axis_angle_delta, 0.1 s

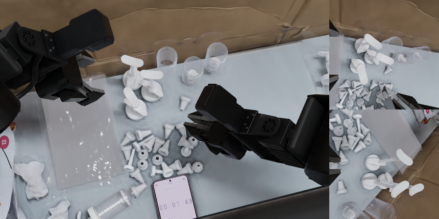R 307 -47 107, 41 52 -75, 77 -64 -2, 10. L 409 119 193, 4 -42 -91, -100 -9 0, 54. Camera 160 45 921, 22 -5 -97, -22 -98 0

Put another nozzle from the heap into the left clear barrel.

right position: 5.8 -0.3 3.4; rotation: 0.00 -0.31 0.95 4.2; gripper: 0.4
left position: 0.0 0.0 0.0; gripper: 5.4
